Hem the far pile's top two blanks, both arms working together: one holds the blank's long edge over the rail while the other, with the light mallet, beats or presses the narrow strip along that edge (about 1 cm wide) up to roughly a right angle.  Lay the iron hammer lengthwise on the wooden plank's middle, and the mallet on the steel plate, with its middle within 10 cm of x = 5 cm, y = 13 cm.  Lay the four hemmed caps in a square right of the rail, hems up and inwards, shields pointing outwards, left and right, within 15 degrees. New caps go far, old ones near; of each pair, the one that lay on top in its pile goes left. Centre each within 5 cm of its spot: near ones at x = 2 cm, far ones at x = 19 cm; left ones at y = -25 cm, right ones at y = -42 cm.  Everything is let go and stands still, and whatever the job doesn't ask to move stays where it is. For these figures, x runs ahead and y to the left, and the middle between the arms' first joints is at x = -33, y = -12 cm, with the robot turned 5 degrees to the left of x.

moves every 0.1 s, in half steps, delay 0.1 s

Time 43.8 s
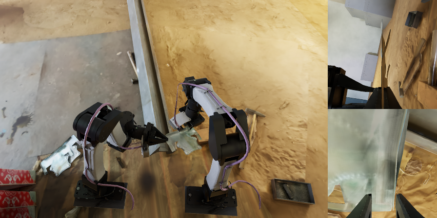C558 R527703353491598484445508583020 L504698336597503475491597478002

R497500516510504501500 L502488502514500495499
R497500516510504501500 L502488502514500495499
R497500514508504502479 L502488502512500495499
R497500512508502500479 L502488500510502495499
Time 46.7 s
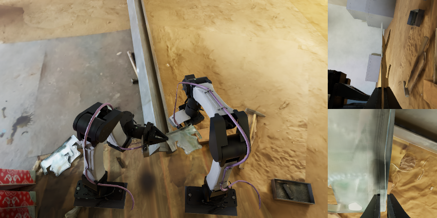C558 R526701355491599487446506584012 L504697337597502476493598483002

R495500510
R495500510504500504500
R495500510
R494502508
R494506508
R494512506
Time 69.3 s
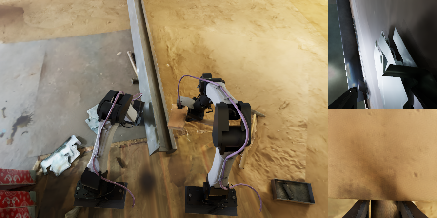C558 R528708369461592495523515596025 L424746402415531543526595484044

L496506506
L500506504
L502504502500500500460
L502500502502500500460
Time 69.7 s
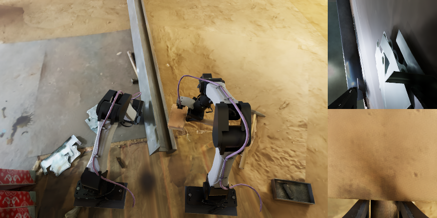C558 R528708369461592495523515596025 L423746402415530543527595485034

L502494502502500500476
L502490502
L510476499504500506500
L520460497507500514500
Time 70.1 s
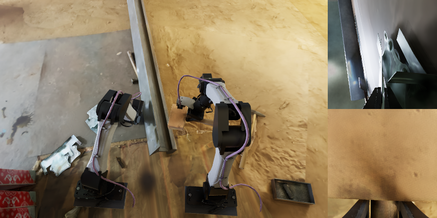C558 R528708369461592495523515596025 L422745402414529542525596485003

L522452497507504512499
L518444501509506510499
L518416507508512506499
L519392513512516501499
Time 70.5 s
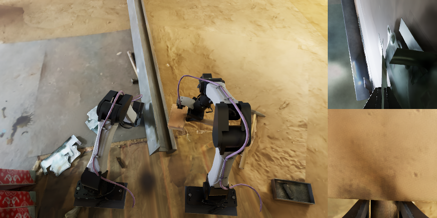C558 R528708369461592495523515596025 L423743399414527544521596482002

L523374517512520497499
L527374523512524495499
L527400523510522495499
L525428519506520496499
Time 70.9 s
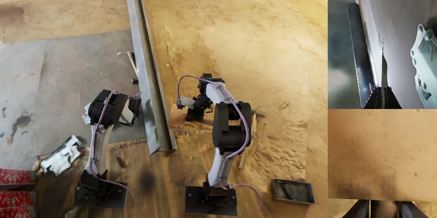C558 R528708369461592495523515596025 L423728399418526551519597483002

L521458515504514498499
L519474513504510498499
L517478513506506498499
L517478513508506498499
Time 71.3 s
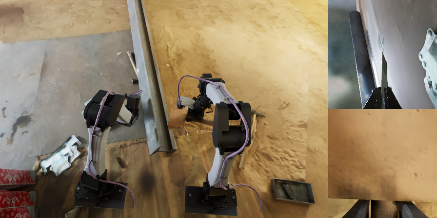C558 R528708369461592495523515596025 L424723400420527554519596481002

L515478513508504498499
L515476511508504498499
L513478509508504498499
L509482510506502498499
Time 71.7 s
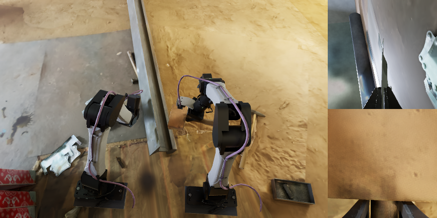C558 R528708369461592495523515596025 L426722400421526556519596481002

L504490506
hold
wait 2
L516494497492506502499
L532488494484514505499
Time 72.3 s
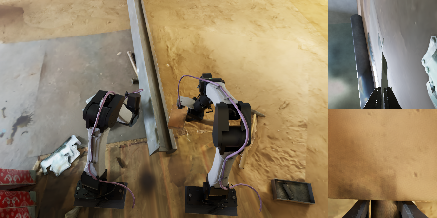C558 R528708369461592495523515596025 L426721401422526557519597483002

L571470486463532512499
L601460474443546521499
L624458455426558530499
L629468439414564539499
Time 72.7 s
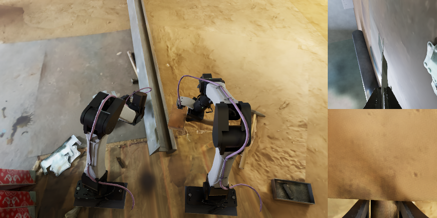C558 R528708369461592495523515596025 L439713400432531566511594468002

L624486419404568547499
L617494407401572554499
L608504392401574560499
L600512380403576563499
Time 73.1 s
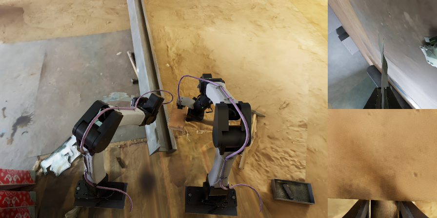C558 R528708369461592495523515596025 L463705391451547574477575438002

L583526369406578567499
L568536362408578569499
L550546355410578571499
R496498502 L542552351412580571499
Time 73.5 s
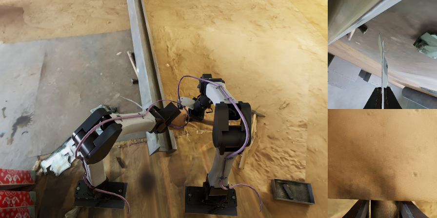C558 R529709368462592494522515596025 L480705373464563569434535434002

R490494509502504506490 L535564344412584571499
R489494511502504506490 L523570342414584571499
R492494504 L492572354420578575499
R494494500 L478578361422574574499
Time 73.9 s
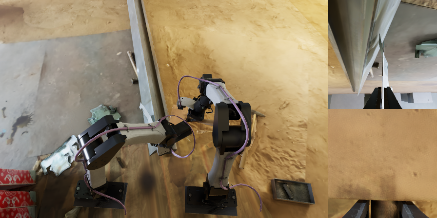C558 R529709368462592495524515596025 L490711351471577557407492464002

R496496500 L470566388436560566499
R498496500 L461554414449544557499
L459538446464526540499
L462526466476514529499
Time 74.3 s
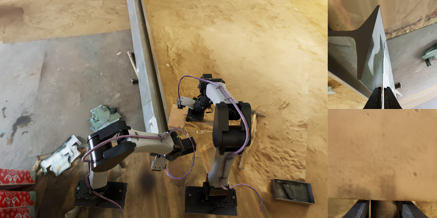C558 R528709369461592496524515596025 L492719337468583546407464498002

L463520476481506525499
R500502496 L465518480485504523499
R500502496 L465518480487502521499
L465516482487502521499
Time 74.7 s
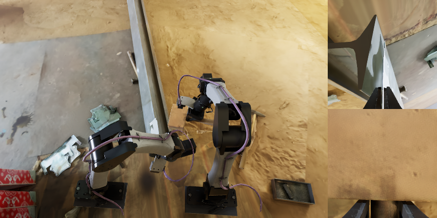C558 R528708369461592496524515596025 L491720335467584543408462503002

L467514484489502519499
L473508489493502514499
L484502495497500510499
L492500498
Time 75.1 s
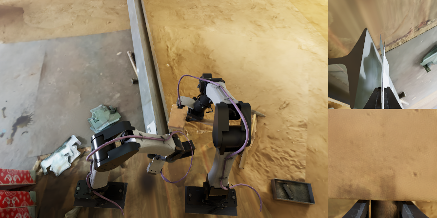C558 R528708369461592495524515596025 L488721333461583540411455506002

hold
L502498502
L504498504
L504498504
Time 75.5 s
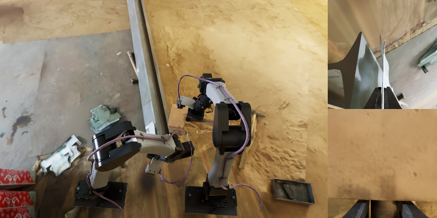C558 R528708369461592495524515596025 L486722333459583539412453507002

L504498504
L504498504
L504498504
L504498504
L504498504
L504498502
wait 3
R484500497502500498490 L504500502
R468496494502502494490 L506502502498500500499
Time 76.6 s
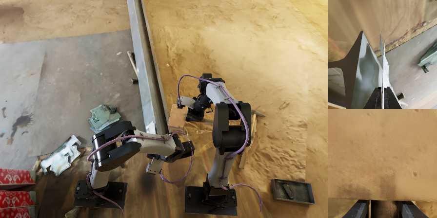C558 R528708369461592495524515596025 L487722333459583539412454506002

R423492488505508488490 L514506503494500500499
R393486482509514479490 L518512503490502501499
R369478479513520473490 L520516501488502501499
R363470484516526471490 L518518497484502503499
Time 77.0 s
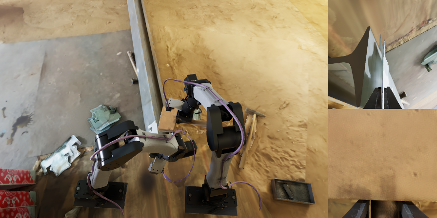C558 R513708365466594493521515597025 L490722334460583539411455506002

R371470493518534469490 L512516495484500503499
R378468509522538471490 L510514495486500501499
R413476519521536475490 L510512493488502499499
R447494519515534477490 L510510493490502497499
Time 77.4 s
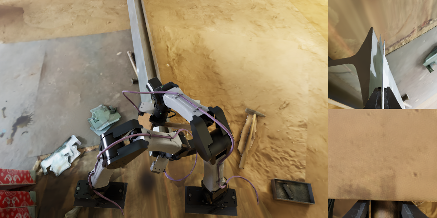C558 R487703359477597500526506596025 L491723335458583536412452507002

R491506519509528481490 L510510493490502497499
R515506523509522485490 L510512493490502495499
R611602544512516491490 L510512493490502495499
R700700563512512493490 L510512493492502496499
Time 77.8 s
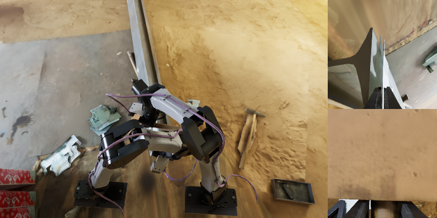C558 R482704358483599503534503594025 L491723335458583536413452508002

R685682558512508493490 L510510493492502496499
R609596558520502495490 L510510493494502494499
R500500500500500500490 L500500500500500500499
R500500500500500500490
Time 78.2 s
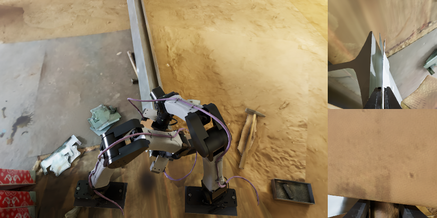C558 R492718358472596497534513593024 L491724334457584533413452509002

R508496500499504488490 L500496502
R514506503501504490490 L500496502
R516508507504504492490 L500496502
R513506511506504494490 L500496502
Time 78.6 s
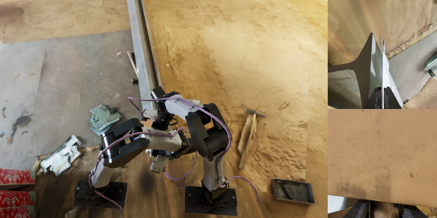C558 R492718357473596495534515593024 L491724334457584532413452509002

R509506516508504496490 L500496502
R509506516508504496490 L500496502
R507506514506504496490
R503492516502502502490 L500496502
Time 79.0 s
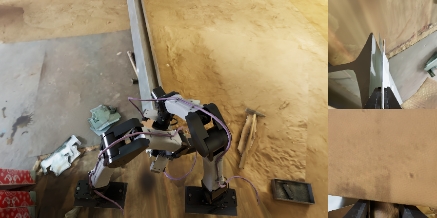C558 R493718358475597496534513593024 L491724334457584532413452509002

R499478516496500506490 L502494502506504502499
R489446525487496517490 L502492502508504502499
R482416531479492525490 L502490504510504501499
R479416523478488529490 L502492506508504500499
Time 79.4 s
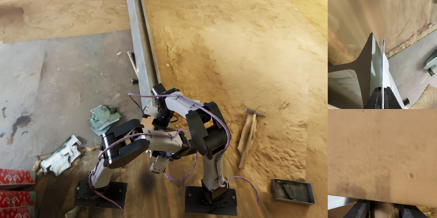C558 R492714362473596495535515592024 L491724334457584534413451509002

R480432501477488525490 L500494508506504500499
R489466475477488517490 L500494508506502500499
R492486464479490511490 L501494510506502500499
R571606484484492509490 L501494510506502500499
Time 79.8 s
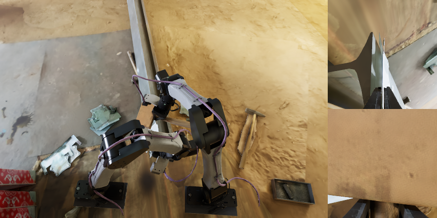C558 R491705367465593490532522592024 L491724333457583534413451509002

R649718510488494509490 L501494510506502500499
R639702512492496506490 L500494508506502500499
R583626515500494504490 L500496508
R500500500500500500490 L500500500500500500499
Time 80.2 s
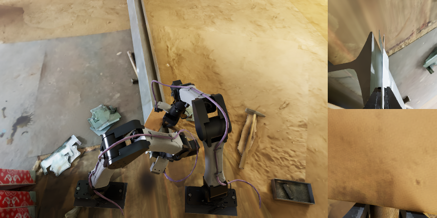C558 R500720365456588481530534589024 L491724334457583535413451509002

R500500500500500500490
R498496500501500490490
R500498500502498492490
hold
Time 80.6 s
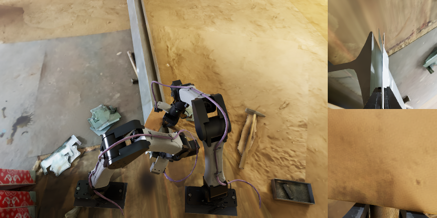C558 R501721366456588482530534589024 L491724334457583535413451509002

hold
hold
hold
R490484497502496496490
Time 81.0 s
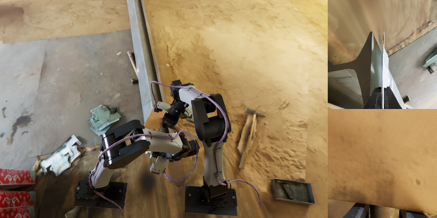C558 R501721366457588482531533589024 L491724334457583535413451509002

R478468493502496498490
R451432485502492498490
R427396476502490500490
R430388472500490502490
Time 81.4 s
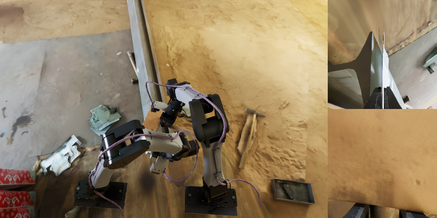C558 R497718366462591482529530591024 L491724334457583535413451509002

R446396471500494504490
R478428473
R499454478492502502490
R505470484494504502490
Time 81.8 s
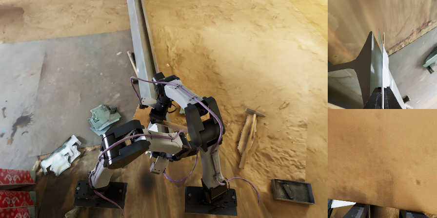C558 R487707364463591482524528593024 L491724334457583535413451509002

R503470490496502504490
R502472494498502506490
R500472494498502508490
R498472496500502508490
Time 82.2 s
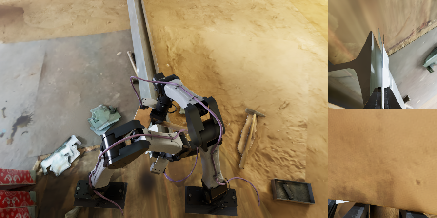C558 R488707363465591480525529592024 L491724334457583535413451509002

R496474498500502508490
R496482498500500508490
R494492498498500506490
R494500498
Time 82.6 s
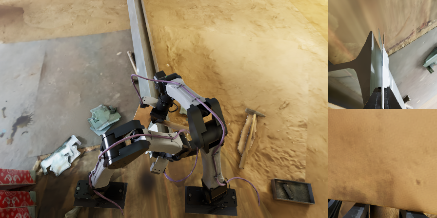C558 R488703363462591482525529592024 L491724334457583535413451509002

R496502498
hold
hold
hold
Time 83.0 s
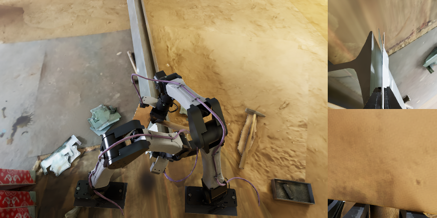C558 R488703362461590481525530592024 L491724334457583535413451509002

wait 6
L500504498
L500506498502500498499
L498512494504502496499
L497518490506502496499
L495524490506502494499
L497526490506502494499
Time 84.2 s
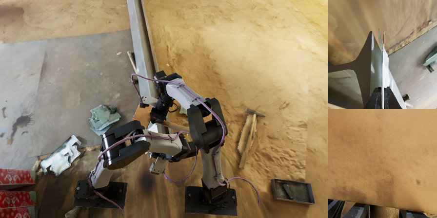C558 R488703362461590481525530592024 L491724333457582538414451509002

L497528490504500494499
L496530492
L496532492502500496499
L496534492
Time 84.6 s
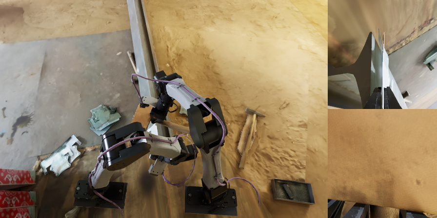C558 R488703362461590481525530592024 L490726333458581541413451508002

L497532490
L497530490
L497528490
L499528490
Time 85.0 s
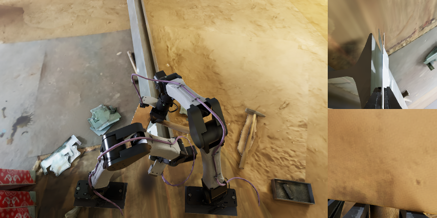C558 R488703363461590481525530592024 L489727333458580543413451508002

L499526490
L499526490
L499526490
L500524492
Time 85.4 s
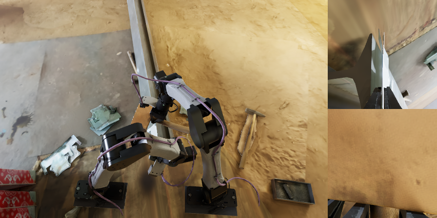C558 R488703363461590481525530592024 L489728333459580543413451508002

L502520492
L504514494
L506508496
L506506496
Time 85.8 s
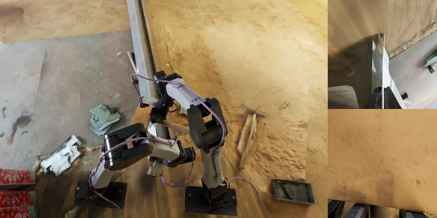C558 R488703363461590481525530592024 L488730333458580543413451507002

L504506496
L504504496
L504504496
L504504496
L504504496
L504504496
L504504496
L504504496
L504504496
L504504496
L504504496498500498514
L504504496498500498512
L500500498500500500509
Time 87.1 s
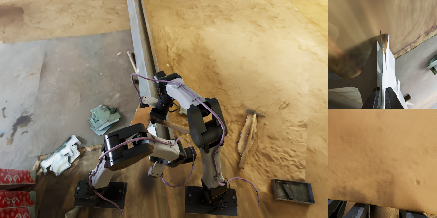C558 R488703363461590481525530592024 L491732332462583541412454510009

L476484509507496510500
L471478514511496511500
L471478512511496511500
L473480512513498511500
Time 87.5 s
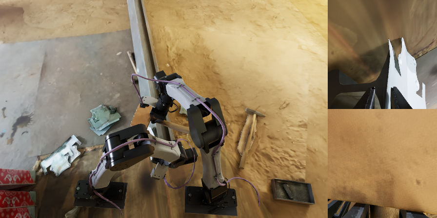C558 R488703363461590481525530592024 L493733330464585539411457512013

L476484509513500509500
L482490507516504505500
L488494507518506501500
L496498506520508497500
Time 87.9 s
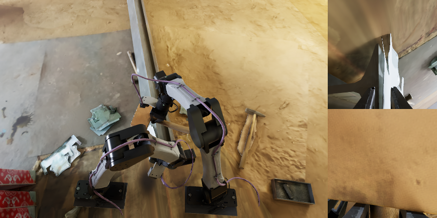C558 R488703363461590481525530592024 L488732332459580544413451509013

L508500508524512491500
L515502509525512489500
L515502511527514486500
L519502513527512486500
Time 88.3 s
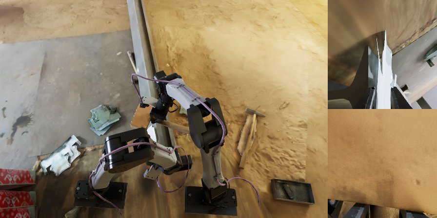C558 R488703363461590481525530592024 L486733332460575553415448509013

L519502513525512487500
L521500513521510487500
L519500511517508487500
L519500509511504489500
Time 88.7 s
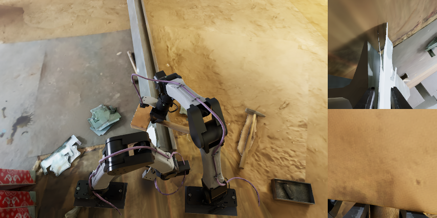C558 R488703363461590481525530592024 L485733332465569563415449509013

L518498505507502490500
L518498505504502492500
L516500503504502492500
L514500501502502494500
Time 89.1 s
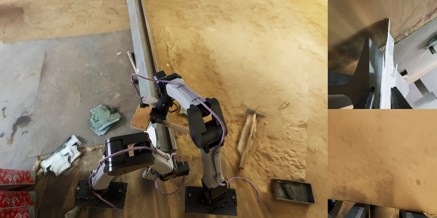C558 R488703363461590481525530592024 L486733333467568565414450508013

L510498501
L506498500
hold
hold
